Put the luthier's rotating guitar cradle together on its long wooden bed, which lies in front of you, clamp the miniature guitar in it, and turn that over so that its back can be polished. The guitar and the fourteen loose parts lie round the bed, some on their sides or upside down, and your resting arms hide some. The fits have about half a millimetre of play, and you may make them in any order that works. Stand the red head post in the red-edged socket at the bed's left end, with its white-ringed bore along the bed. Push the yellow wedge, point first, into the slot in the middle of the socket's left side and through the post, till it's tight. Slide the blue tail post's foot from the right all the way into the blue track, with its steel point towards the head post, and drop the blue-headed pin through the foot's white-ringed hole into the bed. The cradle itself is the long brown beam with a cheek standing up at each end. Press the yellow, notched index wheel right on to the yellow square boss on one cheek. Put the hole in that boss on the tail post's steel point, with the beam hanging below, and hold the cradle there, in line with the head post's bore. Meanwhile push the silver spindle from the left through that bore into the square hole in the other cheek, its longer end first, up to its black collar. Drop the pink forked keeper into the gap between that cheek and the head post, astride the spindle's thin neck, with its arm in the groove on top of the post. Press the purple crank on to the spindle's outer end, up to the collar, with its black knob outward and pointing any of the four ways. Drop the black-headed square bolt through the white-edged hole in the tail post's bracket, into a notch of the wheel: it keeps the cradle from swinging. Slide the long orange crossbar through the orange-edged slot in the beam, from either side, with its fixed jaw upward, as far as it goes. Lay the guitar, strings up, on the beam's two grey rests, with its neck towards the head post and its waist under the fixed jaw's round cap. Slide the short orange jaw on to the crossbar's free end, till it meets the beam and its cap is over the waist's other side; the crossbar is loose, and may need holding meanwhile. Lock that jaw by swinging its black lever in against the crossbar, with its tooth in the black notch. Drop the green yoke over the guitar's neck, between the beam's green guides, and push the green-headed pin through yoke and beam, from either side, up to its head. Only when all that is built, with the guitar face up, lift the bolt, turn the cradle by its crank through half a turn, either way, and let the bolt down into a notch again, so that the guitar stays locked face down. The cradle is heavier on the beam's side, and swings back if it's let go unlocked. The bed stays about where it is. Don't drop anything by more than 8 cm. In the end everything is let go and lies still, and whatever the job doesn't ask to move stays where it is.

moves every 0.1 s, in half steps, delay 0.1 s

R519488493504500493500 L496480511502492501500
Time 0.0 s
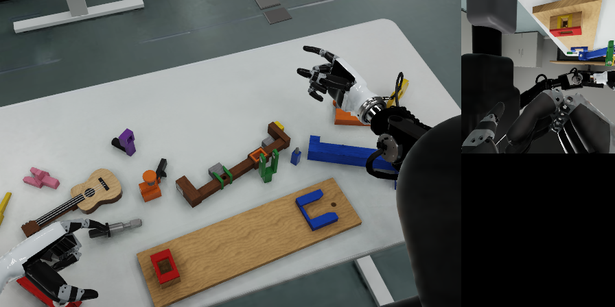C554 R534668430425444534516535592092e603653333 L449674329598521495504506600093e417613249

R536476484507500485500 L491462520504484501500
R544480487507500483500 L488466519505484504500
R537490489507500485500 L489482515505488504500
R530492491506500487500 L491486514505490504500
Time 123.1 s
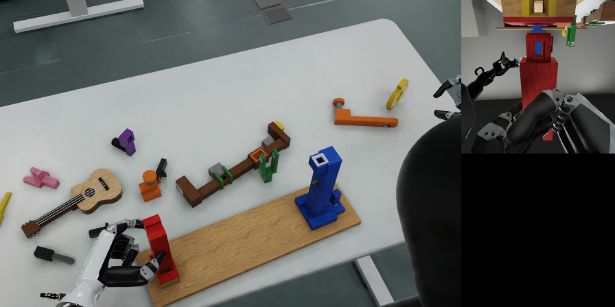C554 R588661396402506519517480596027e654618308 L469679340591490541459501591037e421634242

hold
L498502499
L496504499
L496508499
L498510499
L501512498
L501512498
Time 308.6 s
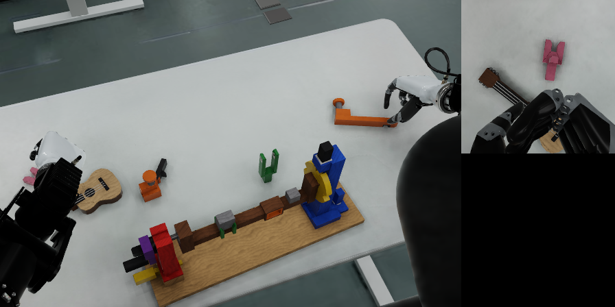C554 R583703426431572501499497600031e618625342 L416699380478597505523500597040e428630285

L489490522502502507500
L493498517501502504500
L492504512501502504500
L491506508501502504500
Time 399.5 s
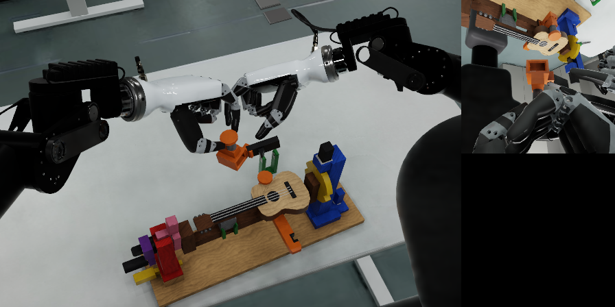C554 R503648374442509419420516558049e595617346 L498643364572558462554489584025e433594291

R492502493 L496506499
R492502493498496499500
R495500496 L502496501
R496500499
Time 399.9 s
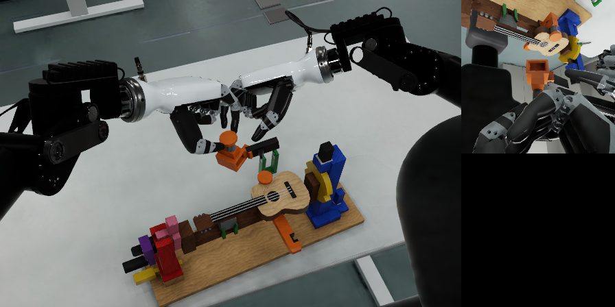C554 R501649373444508417419516556049e592617346 L498643363572558462553489584025e432596291

hold
hold
hold
hold
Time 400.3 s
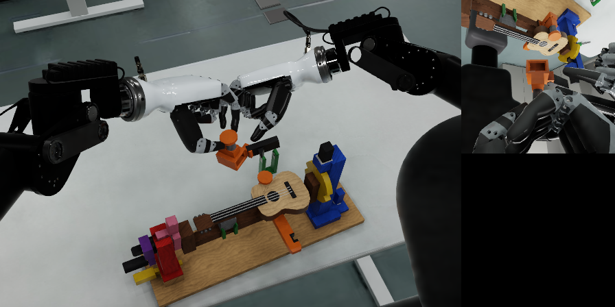C554 R501649373444508417419517556049e591617346 L498643364572558462553489584025e432596291

R495500494
R493502489
R494500487
R495500490
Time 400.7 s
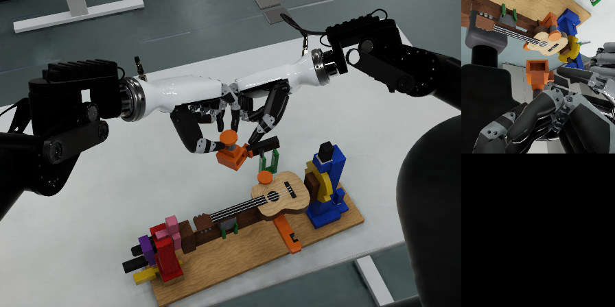C554 R500649371445509417419517556049e592617346 L498643364572558462553489584025e432596291

R494500492
R492500491
R493500489497500501500
R495500490
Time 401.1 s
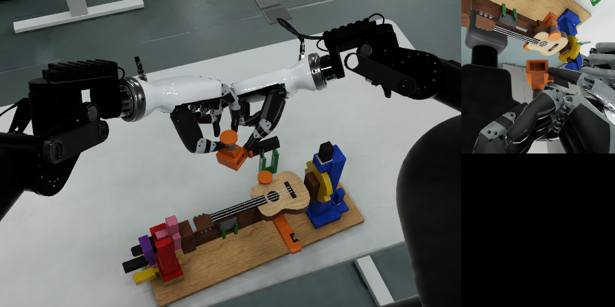C554 R498649369445508417419517556049e593617346 L498643363572558462553489584025e432596291

R494502492
R493502489
R493502489
R495500490
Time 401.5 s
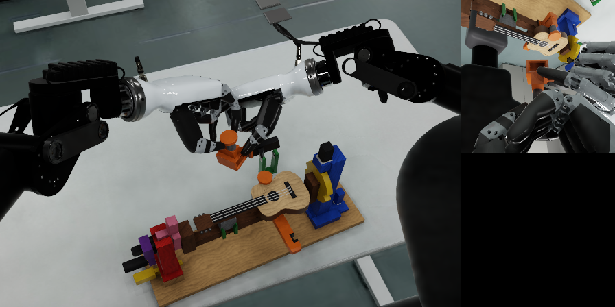C554 R497650366445508417418517555049e593618346 L498643363572558462553489584025e432596291

R497498495
R500498500
hold
hold
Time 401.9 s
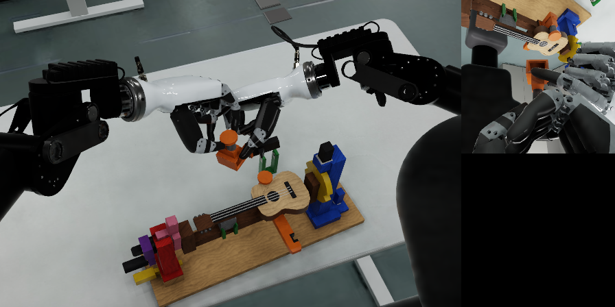C554 R496650365445508417418517555049e594618346 L498643363572558462553489584025e432596291

R499500502497502501460
R499500502497502501460
R499500502500500500473
R501500503500500500474
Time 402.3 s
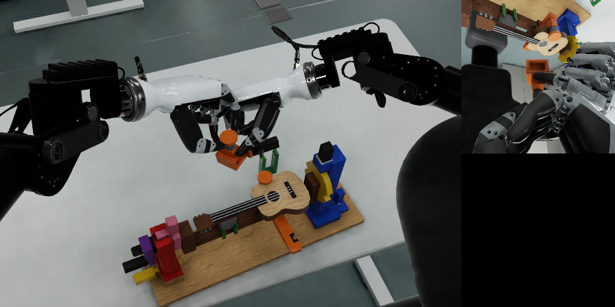C554 R496649365445506417418517555030e594618346 L498643364572558462553489584025e432596291

R501500503500500500474
R499500502500500500474
hold
hold
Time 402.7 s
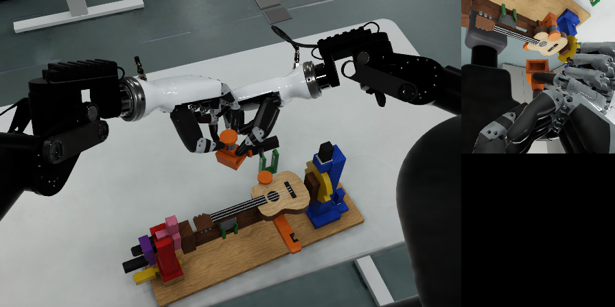C554 R496649365445506417418517555030e594618346 L498643364572558462553489584025e432596291

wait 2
L501500498500500500540
L501500498500500500540
L500500500500500500540
L499498502500500500533
